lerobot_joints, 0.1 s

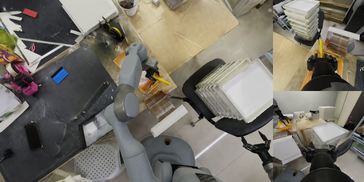R joints -121 73 71 135 20 -32 -37, 296 -342 127, 78 22 -59, 26 -96 -1, 102. L joints 154 61 -66 -46 -63 -27 68, 567 206 60, -18 -47 -87, -93 36 -1, 37. Camera 298 305 1200, 15 2 -99, 11 -99 0
{"right_j1.pos": -121.3, "right_j2.pos": 72.8, "right_j3.pos": 71.1, "right_j4.pos": 134.6, "right_j5.pos": 20.3, "right_j6.pos": -32.0, "right_j7.pos": -37.4, "right_grip.pos": 100, "left_j1.pos": 154.0, "left_j2.pos": 61.5, "left_j3.pos": -66.4, "left_j4.pos": -45.7, "left_j5.pos": -62.8, "left_j6.pos": -27.0, "left_j7.pos": 67.8, "left_grip.pos": 36}

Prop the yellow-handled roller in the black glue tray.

{"right_j1.pos": -121.3, "right_j2.pos": 72.8, "right_j3.pos": 71.1, "right_j4.pos": 134.6, "right_j5.pos": 20.3, "right_j6.pos": -32.0, "right_j7.pos": -37.4, "right_grip.pos": 100, "left_j1.pos": 153.7, "left_j2.pos": 61.4, "left_j3.pos": -66.1, "left_j4.pos": -46.4, "left_j5.pos": -62.4, "left_j6.pos": -26.6, "left_j7.pos": 67.4, "left_grip.pos": 0}
